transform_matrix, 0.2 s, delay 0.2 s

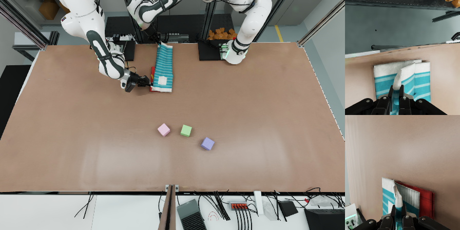R 275 -148 62, 2 80 -60, 0 -60 -80, 12. L -139 -101 59, 2 46 -89, 9 88 46, 12. Camera 824 29 937, -33 -2 -94, 0 100 -2
right matrix: 1.000 0.004 0.019 0.275 -0.013 -0.595 0.803 -0.148 0.014 -0.804 -0.595 0.062; gripper: 0.012
left matrix: -0.996 0.091 0.023 -0.139 0.091 0.884 0.459 -0.101 0.022 0.459 -0.888 0.059; gripper: 0.012

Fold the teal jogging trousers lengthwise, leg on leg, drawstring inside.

right matrix: 0.999 0.024 0.022 0.273 -0.004 -0.573 0.819 -0.147 0.032 -0.819 -0.573 0.072; gripper: 0.000
left matrix: -0.998 0.057 0.015 -0.137 0.059 0.903 0.426 -0.114 0.011 0.426 -0.905 0.063; gripper: 0.000
